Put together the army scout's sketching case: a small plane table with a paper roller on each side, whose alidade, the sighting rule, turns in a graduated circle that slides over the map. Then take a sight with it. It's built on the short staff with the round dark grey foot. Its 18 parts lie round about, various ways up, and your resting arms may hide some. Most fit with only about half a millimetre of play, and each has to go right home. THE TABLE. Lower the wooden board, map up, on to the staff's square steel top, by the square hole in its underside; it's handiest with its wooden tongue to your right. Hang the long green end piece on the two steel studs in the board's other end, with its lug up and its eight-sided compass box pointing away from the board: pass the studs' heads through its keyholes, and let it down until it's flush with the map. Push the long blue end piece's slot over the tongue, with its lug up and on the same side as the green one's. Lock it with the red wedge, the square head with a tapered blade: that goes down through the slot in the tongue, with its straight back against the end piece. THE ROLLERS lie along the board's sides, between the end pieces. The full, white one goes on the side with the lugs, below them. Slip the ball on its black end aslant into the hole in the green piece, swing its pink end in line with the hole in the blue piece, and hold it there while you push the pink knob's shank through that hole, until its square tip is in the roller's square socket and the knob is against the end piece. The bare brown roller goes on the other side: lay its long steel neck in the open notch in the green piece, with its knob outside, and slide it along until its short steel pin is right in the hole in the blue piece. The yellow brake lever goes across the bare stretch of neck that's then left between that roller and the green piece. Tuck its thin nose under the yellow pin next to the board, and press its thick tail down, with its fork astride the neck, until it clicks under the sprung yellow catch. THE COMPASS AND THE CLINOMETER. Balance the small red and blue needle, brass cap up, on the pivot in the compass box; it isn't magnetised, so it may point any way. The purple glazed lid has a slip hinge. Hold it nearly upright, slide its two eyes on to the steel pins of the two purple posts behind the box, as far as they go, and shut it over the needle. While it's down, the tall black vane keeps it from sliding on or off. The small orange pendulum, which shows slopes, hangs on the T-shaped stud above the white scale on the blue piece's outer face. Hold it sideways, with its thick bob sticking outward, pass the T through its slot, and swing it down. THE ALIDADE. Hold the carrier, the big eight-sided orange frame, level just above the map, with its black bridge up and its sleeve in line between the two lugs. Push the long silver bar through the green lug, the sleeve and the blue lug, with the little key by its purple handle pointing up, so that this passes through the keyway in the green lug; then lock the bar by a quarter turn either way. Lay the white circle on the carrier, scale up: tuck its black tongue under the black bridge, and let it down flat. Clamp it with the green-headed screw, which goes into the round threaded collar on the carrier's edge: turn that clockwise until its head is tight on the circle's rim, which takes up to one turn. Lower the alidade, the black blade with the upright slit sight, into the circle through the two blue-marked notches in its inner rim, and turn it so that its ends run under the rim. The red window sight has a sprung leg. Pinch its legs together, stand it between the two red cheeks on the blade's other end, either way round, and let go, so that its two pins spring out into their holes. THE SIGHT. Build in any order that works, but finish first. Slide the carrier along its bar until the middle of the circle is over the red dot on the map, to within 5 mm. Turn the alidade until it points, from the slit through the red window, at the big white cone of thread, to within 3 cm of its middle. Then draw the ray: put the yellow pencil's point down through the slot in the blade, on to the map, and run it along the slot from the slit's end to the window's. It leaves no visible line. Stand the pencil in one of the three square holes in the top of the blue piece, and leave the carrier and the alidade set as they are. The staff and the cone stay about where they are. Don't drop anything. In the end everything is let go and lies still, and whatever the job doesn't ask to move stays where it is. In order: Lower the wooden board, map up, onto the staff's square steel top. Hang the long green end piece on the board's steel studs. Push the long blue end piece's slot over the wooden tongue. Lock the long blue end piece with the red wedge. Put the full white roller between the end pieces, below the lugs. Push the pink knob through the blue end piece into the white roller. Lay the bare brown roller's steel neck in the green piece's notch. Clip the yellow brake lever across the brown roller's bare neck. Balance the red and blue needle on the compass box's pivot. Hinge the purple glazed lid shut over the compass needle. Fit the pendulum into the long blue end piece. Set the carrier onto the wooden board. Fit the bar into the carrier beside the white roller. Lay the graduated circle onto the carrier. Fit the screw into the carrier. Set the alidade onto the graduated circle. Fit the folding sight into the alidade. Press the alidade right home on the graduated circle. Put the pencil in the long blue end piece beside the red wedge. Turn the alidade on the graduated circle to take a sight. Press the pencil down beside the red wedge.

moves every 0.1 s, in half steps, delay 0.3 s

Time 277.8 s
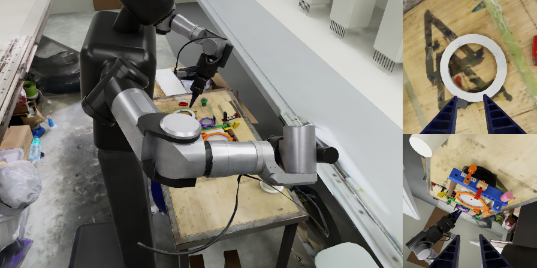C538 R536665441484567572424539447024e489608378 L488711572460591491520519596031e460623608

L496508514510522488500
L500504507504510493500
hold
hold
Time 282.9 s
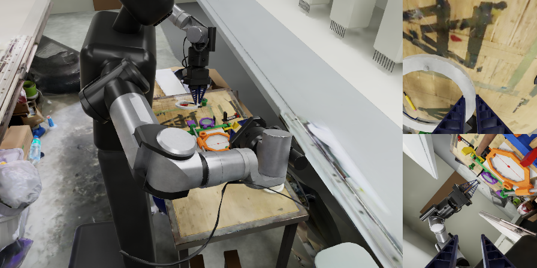C538 R525658472484534593437569464028e485619377 L498699558493591460587525543013e448606613

R464476591538492486500 L535436446456492509490e512550496
R465478590534494489500 L537434443455492507490e513554494
R470484571527494491500 L535434442455492507490
R475490553520494494500 L534434444457492508490
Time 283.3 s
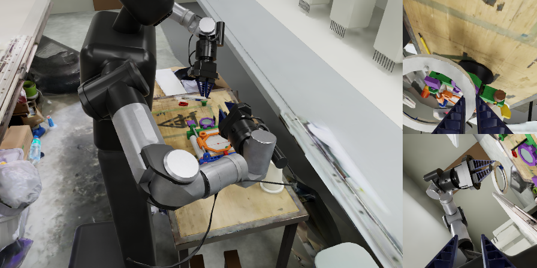C538 R517654490480511597445581480028e486633382 L505686547492575435583541538013e450611613

R492498526509498497500 L535434442455492507490
R500502507e496514509 L534434441454492508490
R503502499e496508502 L533434443454492508490
L534432444455492507490
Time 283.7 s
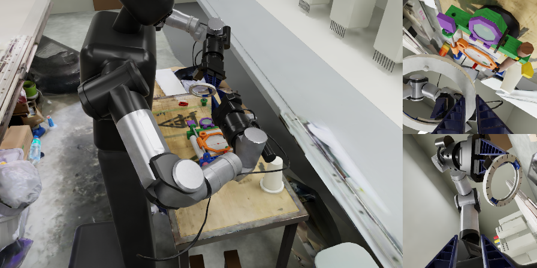C538 R512650503477494597450587494028e487645390 L512672534493549413578557526013e454622610

L532434444457492508490
L531438446458492509490
L525452459467494507490
L520464470475496505490
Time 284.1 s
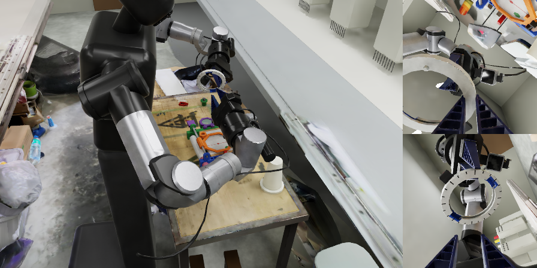C538 R512650503477494597451587494028e486646391 L519656520497512401573568506013e458635605

L513482484486498503490e501528484
L503494495e498514492
hold
hold
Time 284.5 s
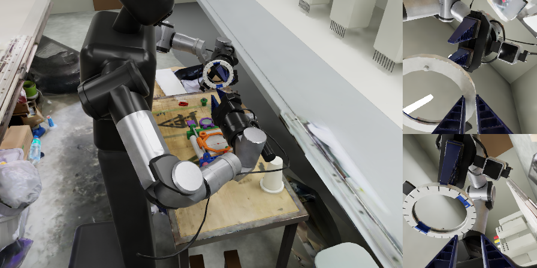C538 R512650503477494597451587494028e486646391 L524648513500493400570571495013e460642601

hold
R496500521
R492498542
R489496543
R491496535500500500500
